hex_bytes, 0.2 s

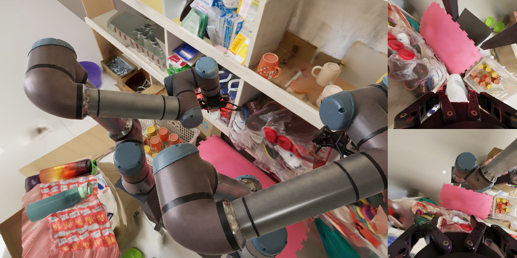R 420 646 339, -1 100 0, -88 0 48, 88. L 91 839 687, 16 97 20, -98 18 -8, 50. Camera 1723, 0 82 57, 100 0 0

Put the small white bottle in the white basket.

80080080080080080000071E940AB66EE830617E36
